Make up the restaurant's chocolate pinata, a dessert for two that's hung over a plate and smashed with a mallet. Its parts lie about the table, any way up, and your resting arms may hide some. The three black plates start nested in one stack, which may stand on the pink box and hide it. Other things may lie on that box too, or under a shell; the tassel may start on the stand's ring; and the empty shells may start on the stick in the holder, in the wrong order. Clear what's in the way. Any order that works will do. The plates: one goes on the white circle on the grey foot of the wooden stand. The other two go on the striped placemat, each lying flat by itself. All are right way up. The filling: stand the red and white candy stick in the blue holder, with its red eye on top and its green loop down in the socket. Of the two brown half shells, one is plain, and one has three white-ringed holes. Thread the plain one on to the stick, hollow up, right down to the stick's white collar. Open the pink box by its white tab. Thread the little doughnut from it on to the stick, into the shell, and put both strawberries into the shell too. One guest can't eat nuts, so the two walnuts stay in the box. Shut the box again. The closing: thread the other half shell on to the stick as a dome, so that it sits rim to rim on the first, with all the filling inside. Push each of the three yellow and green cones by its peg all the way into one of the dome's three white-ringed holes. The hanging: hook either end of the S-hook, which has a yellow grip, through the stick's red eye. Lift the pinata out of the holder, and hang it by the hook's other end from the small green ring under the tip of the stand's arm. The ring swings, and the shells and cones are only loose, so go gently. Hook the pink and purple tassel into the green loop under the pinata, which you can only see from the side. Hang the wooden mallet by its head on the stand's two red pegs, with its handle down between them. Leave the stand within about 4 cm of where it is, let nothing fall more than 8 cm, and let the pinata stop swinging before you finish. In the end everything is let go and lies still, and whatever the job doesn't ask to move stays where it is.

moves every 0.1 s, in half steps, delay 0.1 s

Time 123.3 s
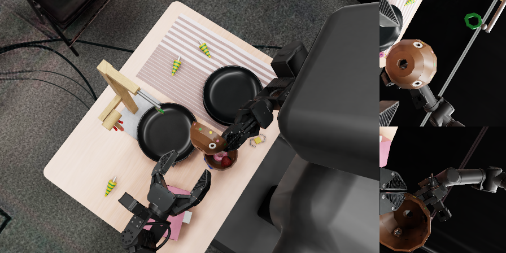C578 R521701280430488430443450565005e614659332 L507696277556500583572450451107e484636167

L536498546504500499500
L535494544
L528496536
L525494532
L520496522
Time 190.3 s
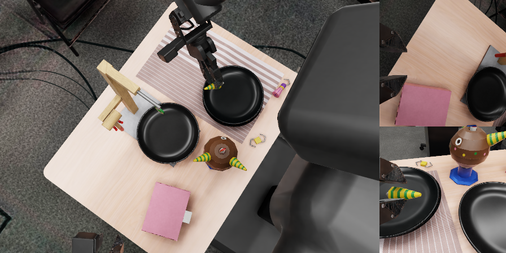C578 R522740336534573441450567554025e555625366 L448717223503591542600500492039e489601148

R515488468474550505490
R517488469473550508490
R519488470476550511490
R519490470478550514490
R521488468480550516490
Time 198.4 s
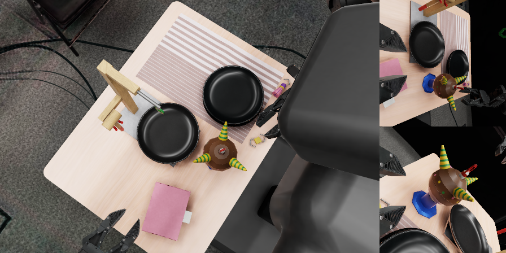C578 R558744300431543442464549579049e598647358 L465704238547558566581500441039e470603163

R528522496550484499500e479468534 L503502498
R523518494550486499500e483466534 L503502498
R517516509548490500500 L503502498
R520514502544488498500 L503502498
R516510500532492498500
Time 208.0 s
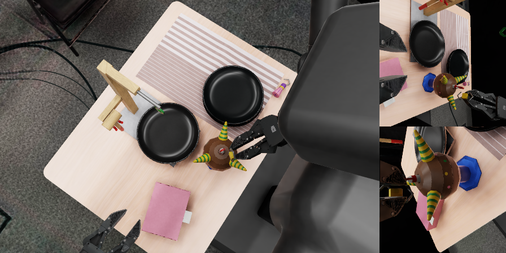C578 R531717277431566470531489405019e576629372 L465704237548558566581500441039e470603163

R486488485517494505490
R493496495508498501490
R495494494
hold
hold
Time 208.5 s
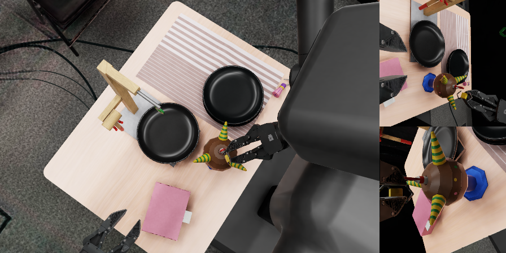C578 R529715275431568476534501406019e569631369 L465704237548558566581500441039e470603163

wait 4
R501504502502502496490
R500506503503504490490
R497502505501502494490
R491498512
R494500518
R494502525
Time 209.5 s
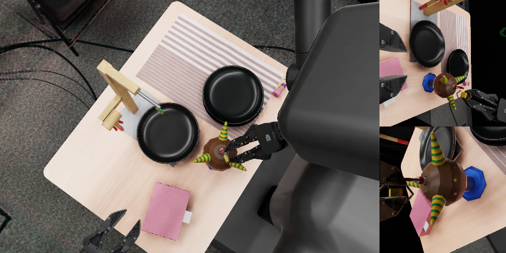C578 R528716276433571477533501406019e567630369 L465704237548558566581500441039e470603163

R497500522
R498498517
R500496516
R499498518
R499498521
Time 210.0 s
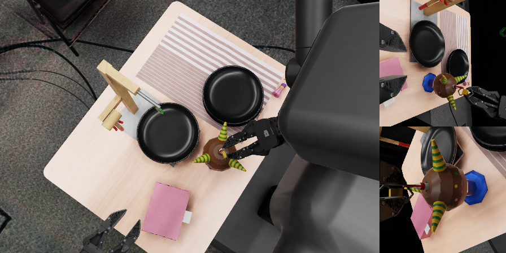C578 R527715278433571477533501406019e568628371 L465704237548558566581500441039e470603163

R496496521
R495494519
R497496515
R500500510
R501500507
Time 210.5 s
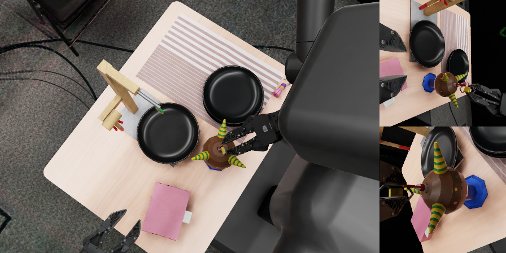C578 R526714281433571477533501406019e569626372 L465704237548558566581500441039e470603163

R501500507
R501500507
R501500507
R501500507
R501500507
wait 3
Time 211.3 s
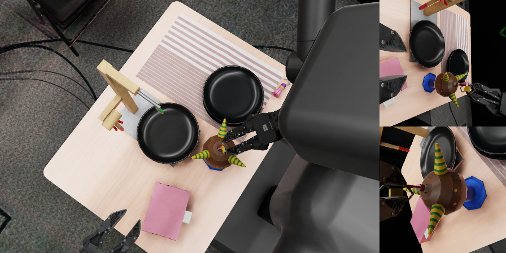C578 R526714282433571478533501405019e570625373 L465704237548558566581500441039e470603163

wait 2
R500500497
R502502493
R503502490
R501502489
R500502487
R499502486
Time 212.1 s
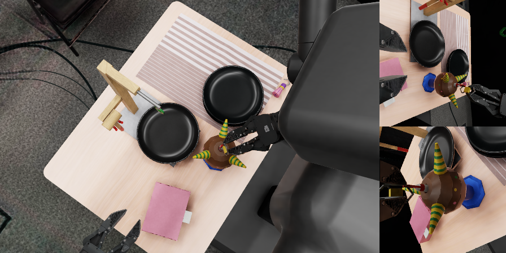C578 R527714281433571479531501405019e570626372 L465704237548558566581500441039e470603163

R499504488
R498504491
R498504494
R498502494
R498502494
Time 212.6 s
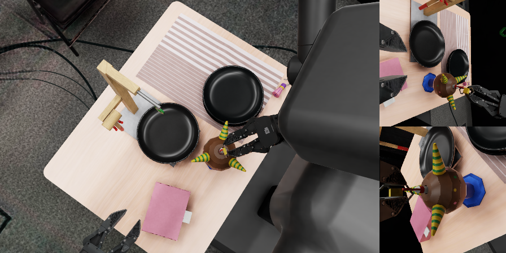C578 R527715280433571478532501405019e570627372 L465704237548558566581500441039e470603163

R501502494
R501502494
R501502494
R501502494
R501504494
R500504497
hold
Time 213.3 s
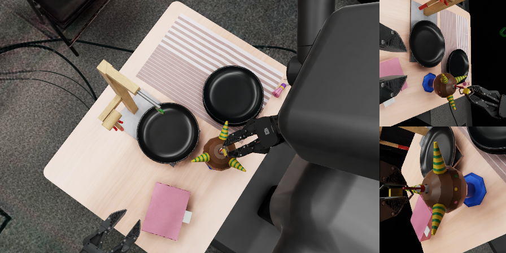C578 R527715280433571478532501405019e570628371 L465704237548558566581500441039e470603163

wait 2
R498500501
R498498504
R497496510
R497496512
R497496515
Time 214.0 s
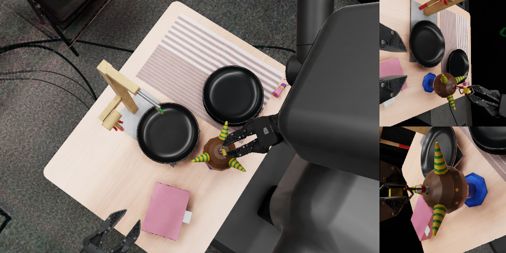C578 R527714280433571477533501406019e569627372 L465704237548558566581500441039e470603163

R498496517
R500498513
R500500510
R502500506
R502500506
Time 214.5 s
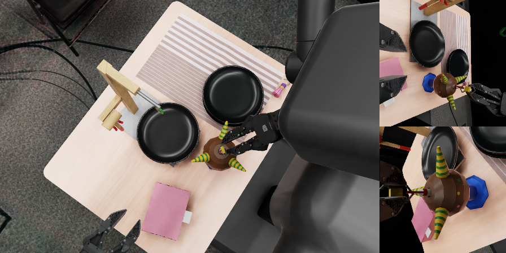C578 R526714281433571477533501406019e570625373 L465704237548558566581500441039e470603163

R502502509
R502502509
R501502507
R501502507
R501502507
R501502507
R501502507
R501500507
R501500504
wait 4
R501498502
R501494502
R500492500
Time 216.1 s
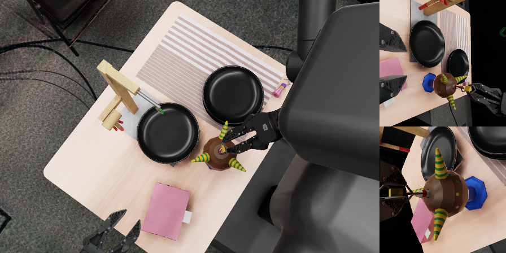C578 R526713282433571478532501405019e570625373 L465704237548558566581500441039e470603163

R500486500
R498482501
R498474501
R496464501
R494460505500502500490
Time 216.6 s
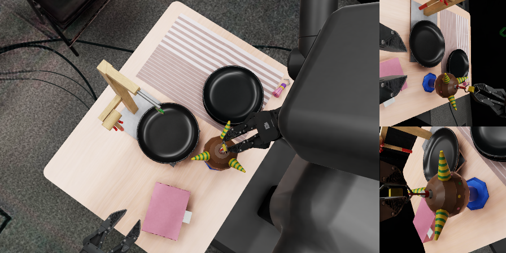C578 R527709282433571478533501405019e571622374 L465704237548558566581500441039e470603163

R489458509500504500490
R483458514498508501490
R476458518500510503490
R468462527500514503490
R462466532500518503490
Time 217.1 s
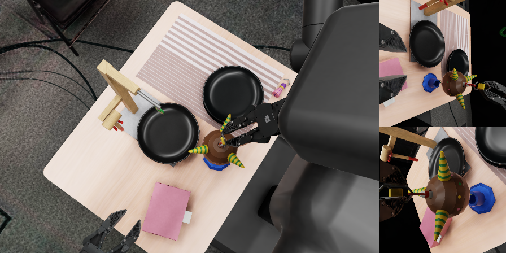C578 R524701286433572483526501404019e572617377 L465704237548558566581500441039e470603163

R456468537500522503490
R453470537498524504490
R447470539498526504490
R446474538498528501490e478492497
R442472533500528503490e467498493
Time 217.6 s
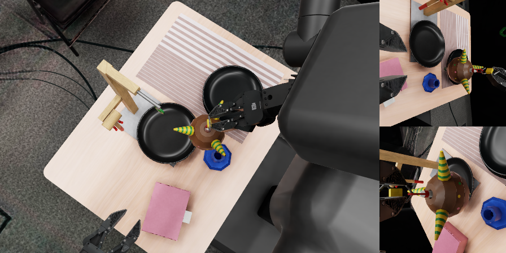C578 R514695297431572498505501400019e573615378 L465704237548558566581500441039e470603163

R439474522501526504490
R438474515498526504490
R437474511498524504490
R441476508498522504490
R448478502498518504490
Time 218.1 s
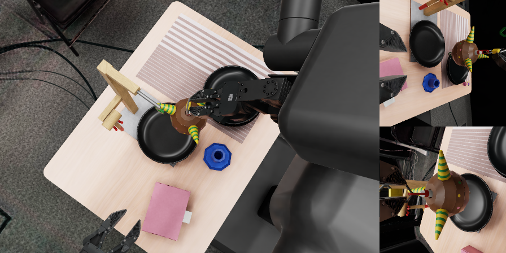C578 R501690305433572516479502402019e565615375 L465704237548558566581500441039e470603163

R462484497500512503490
R468486495500510503490
R471488495498508504490
R472488494497506502490
R478490494498506501490
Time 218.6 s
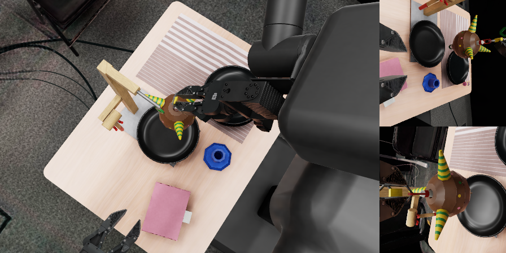C578 R493688308435572525467502406019e559617373 L465704237548558566581500441039e470603163

R483490491
R484492490500502503490
R482492494498504501490
R481492492498504501490
R483492491
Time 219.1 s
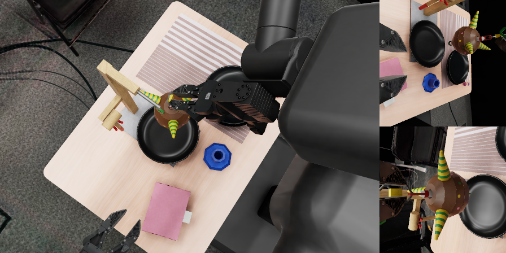C578 R490687308437572528462502408019e557617371 L465704237548558566581500441039e470603163

R484492490500502503490e477494490
R488492491e481494492
R493494491
R495496491
R494496489
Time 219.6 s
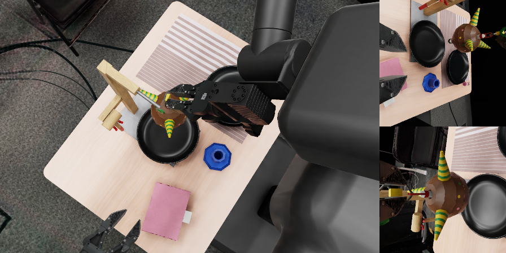C578 R489686309437572530459502409019e554617370 L465704237548558566581500441039e470603163

R494496489
R494496489
R495496491
R495496491
R495496494
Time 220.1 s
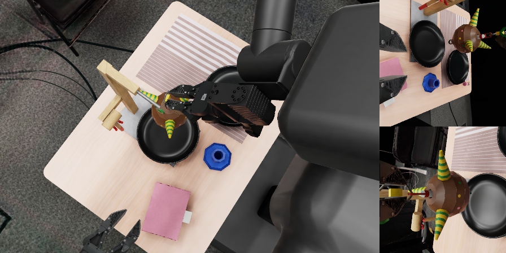C578 R489686308437572529460502409019e554617370 L465704237548558566581500441039e470603163

R495496494
R495496494
R495494487502496503490
R491492479504494505490
R490496477502496503490
R492500481
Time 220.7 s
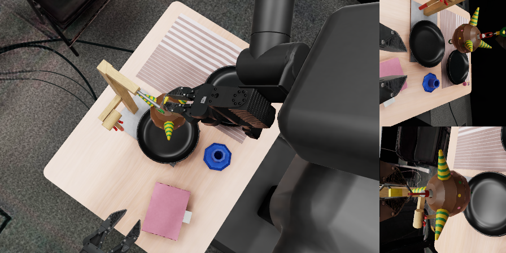C578 R488685306435570529461503408019e552617369 L465704237548558566581500441039e470603163

R493498485
R495498487
R493498485
R495498484
R493498485
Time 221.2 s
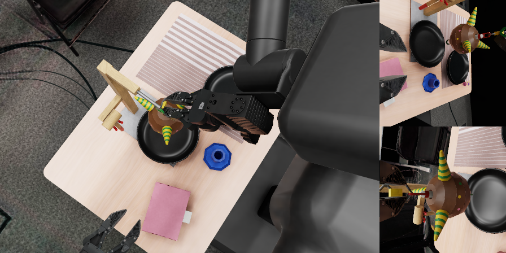C578 R487685303435570530461503408019e549618367 L465704237548558566581500441039e470603163

R496500488e483492491
R497498490e484490492
R498498494
R498498497
hold
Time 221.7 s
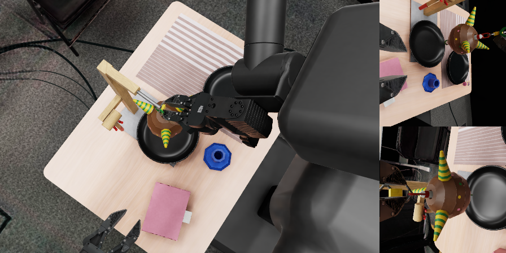C578 R486685302435570529462503408019e547618365 L465704237548558566581500441039e470603163

hold
R499500496
R499500496
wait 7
R500502500
R498506501
R500506500
R500506500
R499504496
R498506494
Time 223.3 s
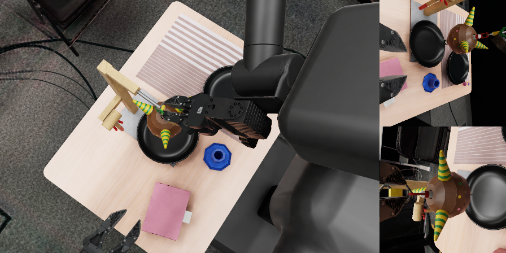C578 R486686301435570529462503408019e546619365 L465704237548558566581500441039e470603163

R497506490
R496504488
R495502491e485494491
R498500497e489490496
hold
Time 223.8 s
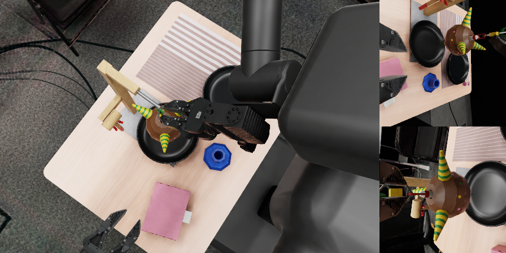C578 R485687299435570529462503408019e544619363 L465704237548558566581500441039e470603163

hold
hold
hold
hold
hold
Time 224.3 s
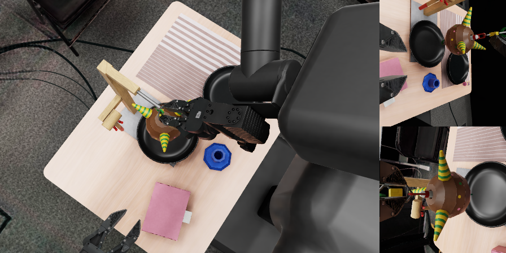C578 R485687299435570529462503408019e544619362 L465704237548558566581500441039e470603163

R500502497
R499502493
R499506496
R500508500
R500506503
R499504506
R499502506
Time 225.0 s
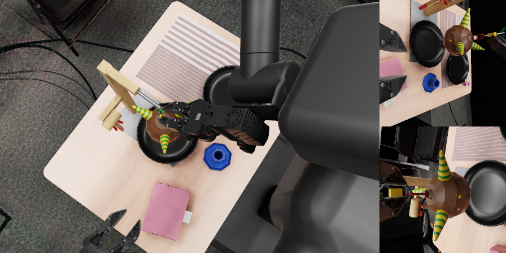C578 R485688298435570529462503408019e543619362 L465704237548558566581500441039e470603163

R501502507
R501502507
R501502507
R501502507
R501502507
R501502507
R501502507
R499502506
R501502504
hold
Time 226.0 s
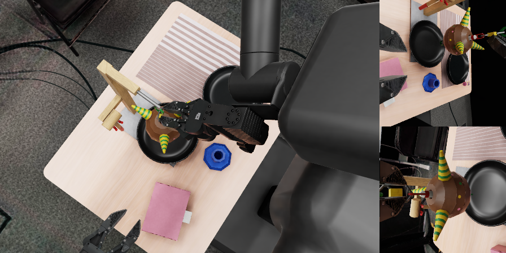C578 R485688299434570529462503408019e543619362 L465704237548558566581500441039e470603163

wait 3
R501502502500500500532
R500502500500500500532
R500502500500500500527
R500500500500500500511
hold
hold
